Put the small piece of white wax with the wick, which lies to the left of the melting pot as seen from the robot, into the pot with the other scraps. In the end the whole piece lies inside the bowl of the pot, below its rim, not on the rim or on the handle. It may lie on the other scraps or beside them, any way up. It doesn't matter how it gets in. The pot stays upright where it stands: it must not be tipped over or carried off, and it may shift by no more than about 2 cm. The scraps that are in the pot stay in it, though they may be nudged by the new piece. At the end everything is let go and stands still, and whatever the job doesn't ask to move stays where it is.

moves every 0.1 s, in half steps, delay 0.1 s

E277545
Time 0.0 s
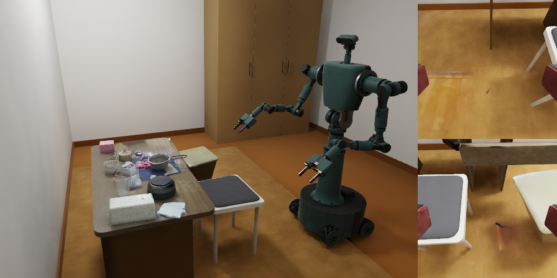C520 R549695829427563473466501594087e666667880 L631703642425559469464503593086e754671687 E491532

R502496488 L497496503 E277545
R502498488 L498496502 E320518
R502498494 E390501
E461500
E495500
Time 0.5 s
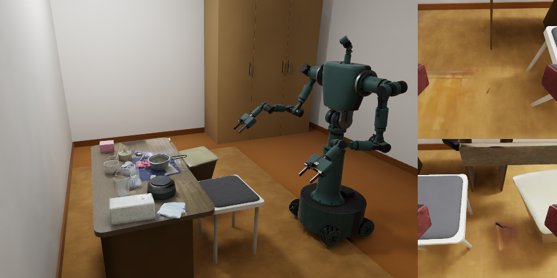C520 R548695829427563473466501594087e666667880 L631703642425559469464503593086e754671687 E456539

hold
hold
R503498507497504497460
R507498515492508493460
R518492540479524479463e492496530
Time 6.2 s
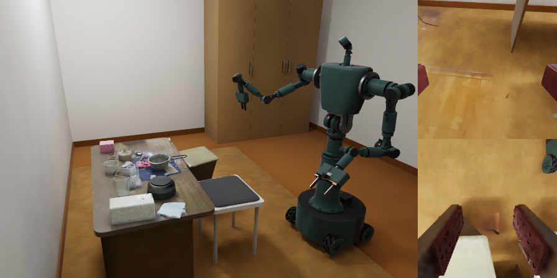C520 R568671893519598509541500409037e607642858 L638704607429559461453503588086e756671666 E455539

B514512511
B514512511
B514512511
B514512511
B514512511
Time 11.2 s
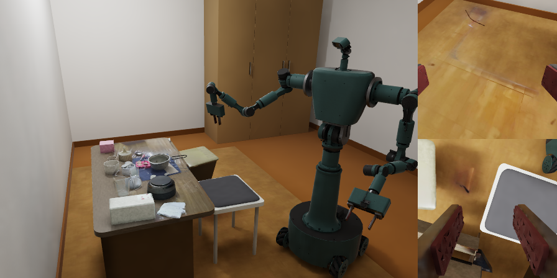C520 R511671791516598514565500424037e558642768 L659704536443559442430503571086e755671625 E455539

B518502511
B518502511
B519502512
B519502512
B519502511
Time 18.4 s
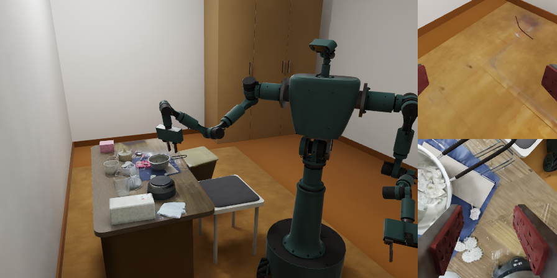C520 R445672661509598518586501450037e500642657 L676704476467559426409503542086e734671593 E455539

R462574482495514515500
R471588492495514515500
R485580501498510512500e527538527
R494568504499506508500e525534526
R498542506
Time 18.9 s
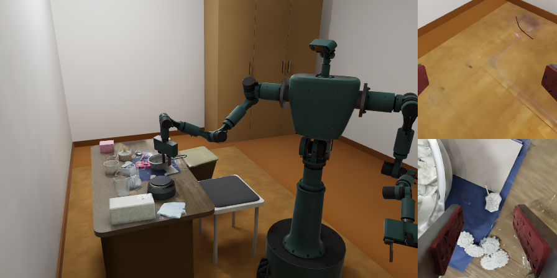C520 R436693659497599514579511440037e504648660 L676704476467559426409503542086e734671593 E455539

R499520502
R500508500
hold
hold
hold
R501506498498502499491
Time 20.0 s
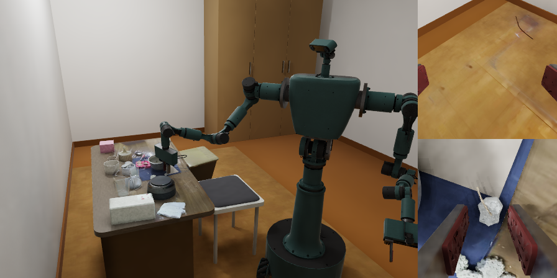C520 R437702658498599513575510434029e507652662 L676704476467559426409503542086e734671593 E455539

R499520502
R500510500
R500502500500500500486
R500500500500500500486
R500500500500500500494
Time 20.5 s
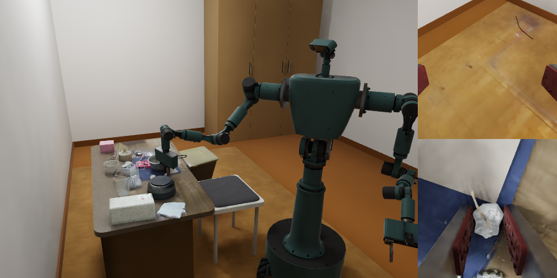C520 R437706657498599513574510434020e508652662 L676704476468559426409503542086e734671593 E455539

R500500500500500500495
R500500500500500500495
R500500500500500500495
R500500500500500500505
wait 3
R500494500
R500486500
R501454496
R504428495
R498412499
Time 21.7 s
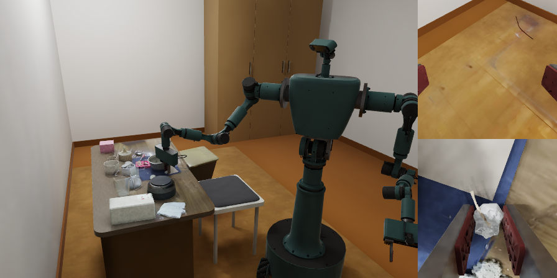C520 R438700657498599513574510434020e507651661 L676704476467559426409503542086e734671593 E455539

R494406506496500499500
R474428535494502500500
R457452561494502500500
R449482575492500499500
R446504578492500499500
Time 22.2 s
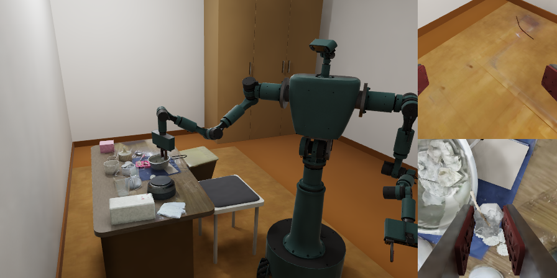C520 R430682666499600508575506434020e497644664 L677704476468559426409503542086e734671594 E455539

R456518567494502498500
R466524553496502499500e476492555
R480518531e487498542
R491508518
R496502505
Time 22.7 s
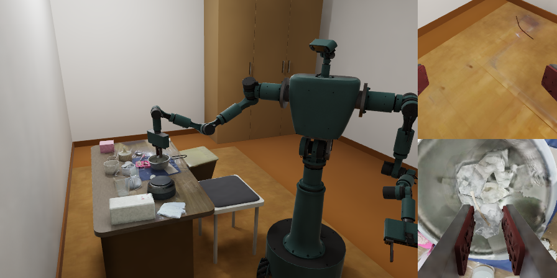C520 R423687678500600504574503433020e491641674 L677704476468559426409503542086e734671594 E455539

hold
hold
hold
R499508502
R497518503
R496536505
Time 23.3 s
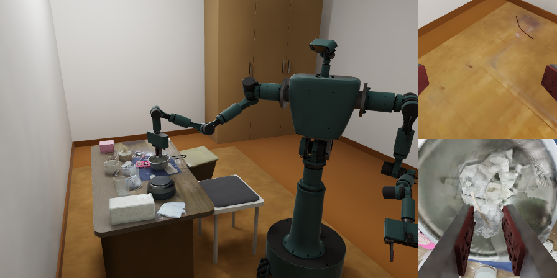C520 R422688679500600505574503433020e491642675 L677704476468559426409503542086e734671594 E455539

R494552504
R497548503
R499538502
R500522500
R500510500
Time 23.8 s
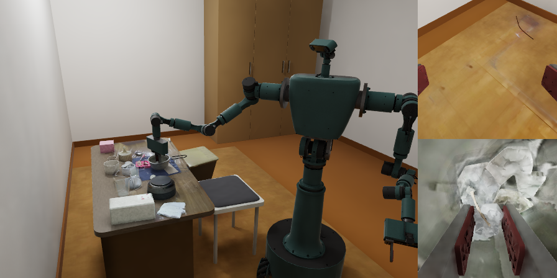C520 R421698680499600505574504433020e493644677 L677704476468559426409503542086e734671594 E455539

hold
hold
hold
hold
R500500500498500499514
R500500500498500499511
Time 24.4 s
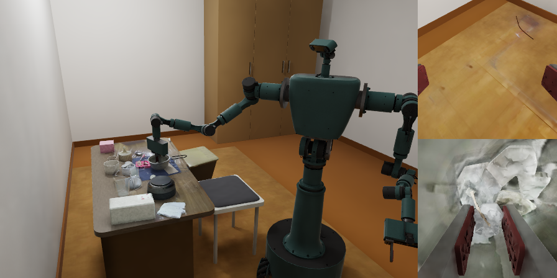C520 R421699680500600505574503433023e493644678 L677704476468559426409503542086e734671594 E455539

hold
hold
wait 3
R502494501
R502488501
R500464500
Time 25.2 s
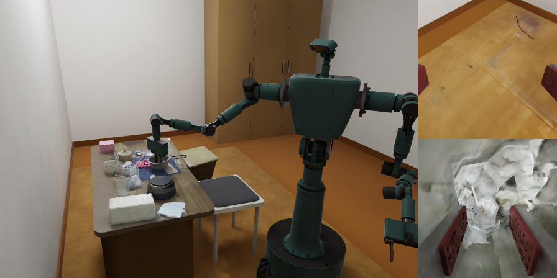C520 R421698680500600504574503433031e492644677 L677704476468559426409503542086e734671594 E455539

R500440500
R504428501
R509422505
R513434505
R515446505
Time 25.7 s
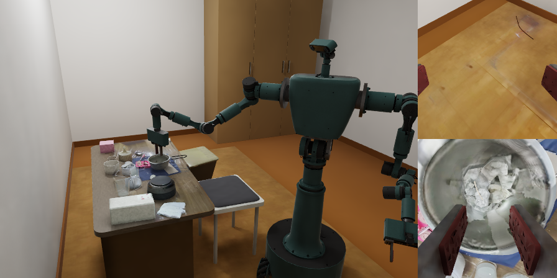C520 R423683680500600503574502433031e490640676 L677704476468559426409503542086e734671594 E455539

R511468506e498498512
R505484504e498502516
R501496503
hold
hold
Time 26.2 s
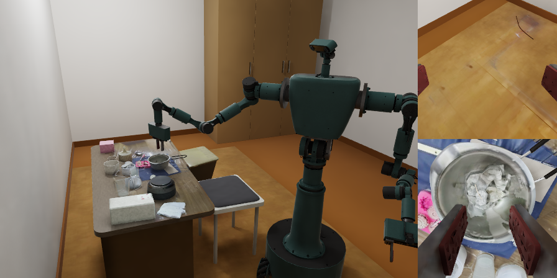C520 R425676681500600503574502433031e489639677 L677704476468559426409503542086e734671594 E455539

hold
hold
hold
hold
hold
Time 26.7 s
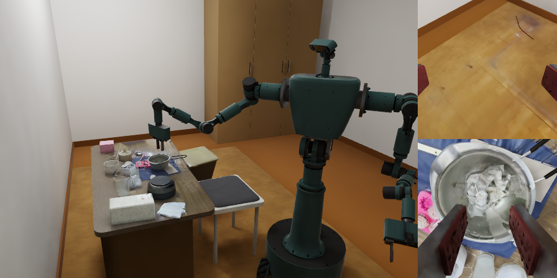C520 R425676681500600503574502433031e489639677 L677704476468559426409503542086e734671594 E455539

hold
hold
hold
hold
hold
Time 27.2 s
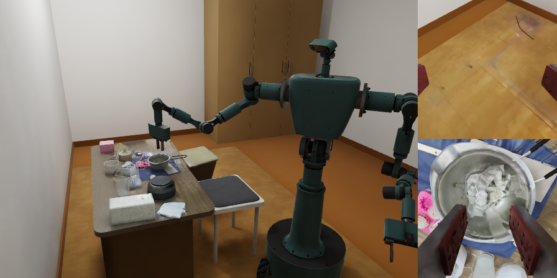C520 R425676681500600503574502433031e489639677 L677704476468559426409503542086e734671594 E455539

hold
hold
hold
hold
hold
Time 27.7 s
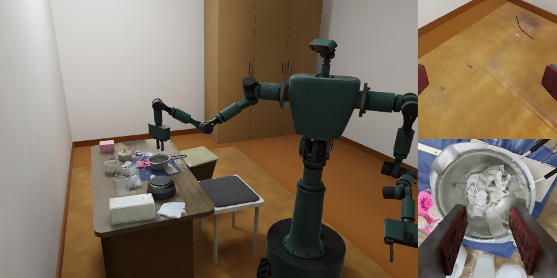C520 R425676681500600503574502433031e489639677 L677704476468559426409503542086e734671594 E455539

done
